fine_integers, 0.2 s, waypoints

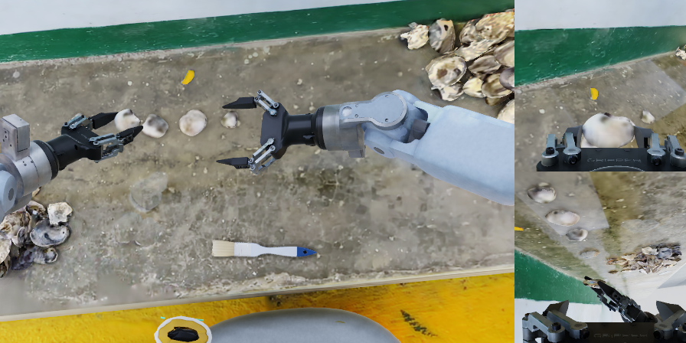R 478 87 150, 14 93 -34, -98 18 11, 99. L 532 254 99, 47 -67 -58, -59 -72 35, 60. Camera 167 53 1207, 22 -2 -98, -10 -100 0
47789,8671,14979,-12517,16369,10085,9906,53204,25352,9898,22851,-5943,9365,6021

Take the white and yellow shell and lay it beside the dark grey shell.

47394,4167,16461,-12441,16406,10036,10340,55505,28059,6754,23294,-10416,9866,1970
